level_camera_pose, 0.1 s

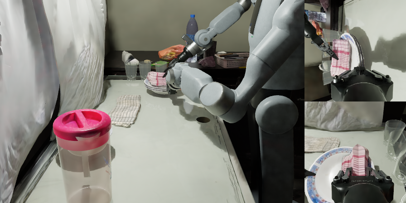R 61 480 1563, -73 67 -11, -9 6 99, 40. L 77 508 1413, -15 50 85, 9 86 -49, 3. Camera 553, 0 38 93, 100 0 0
R515620641427567489491506599040 L519627603485550585509586451003

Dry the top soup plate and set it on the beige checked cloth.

R510620637423563488491508599000 L519627603485550585509586451000
